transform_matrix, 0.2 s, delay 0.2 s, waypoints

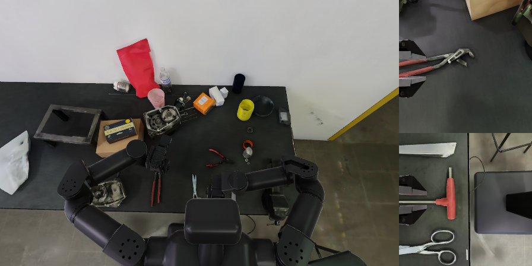R 236 -37 53, -3 1 -100, 1 100 1, 16. L 344 237 120, 0 12 -99, -22 -97 -12, 27. Camera 61 30 1219, 41 1 -91, 2 -100 0
right matrix: -1.000 0.006 -0.029 0.236 0.006 1.000 0.011 -0.037 0.029 0.011 -1.000 0.053; gripper: 0.016
left matrix: 0.976 -0.215 -0.004 0.344 -0.213 -0.969 0.123 0.237 -0.030 -0.119 -0.992 0.120; gripper: 0.027

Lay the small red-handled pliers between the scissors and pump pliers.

right matrix: -1.000 0.013 -0.020 0.244 0.013 1.000 0.019 -0.066 0.020 0.019 -1.000 0.090; gripper: 0.017
left matrix: 0.883 -0.470 -0.001 0.357 -0.467 -0.878 0.102 0.189 -0.049 -0.089 -0.995 0.111; gripper: 0.026
